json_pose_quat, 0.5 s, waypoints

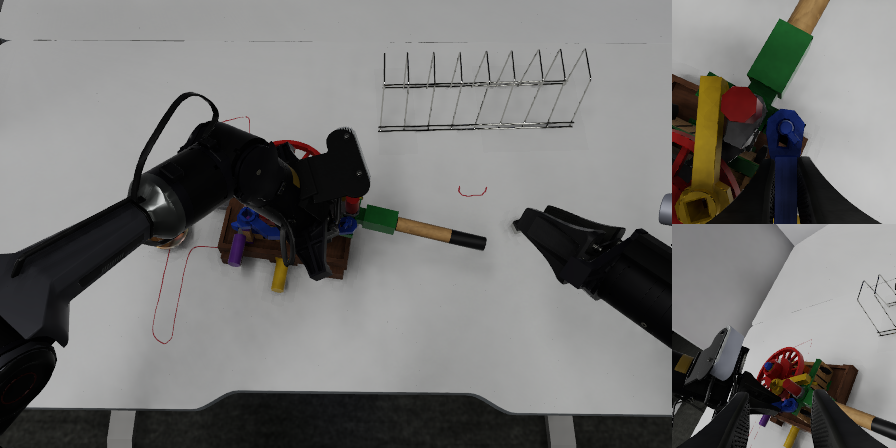R 255 -202 294, 71 65 -26, 35 -64 -68, 33. L 314 12 146, 13 -36 -93, -96 -28 -3, 11. Camera -7 -10 853, 42 1 -91, 2 -100 -1
{"right": {"position": [0.255, -0.202, 0.294], "rotation": [0.422, -0.792, 0.016, -0.441], "gripper": 0.033}, "left": {"position": [0.314, 0.012, 0.146], "rotation": [0.105, 0.783, -0.591, 0.162], "gripper": 0.011}}

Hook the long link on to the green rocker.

{"right": {"position": [0.255, -0.201, 0.294], "gripper": 0.034}, "left": {"position": [0.321, 0.013, 0.145], "rotation": [0.138, 0.689, -0.696, 0.148], "gripper": 0.000}}
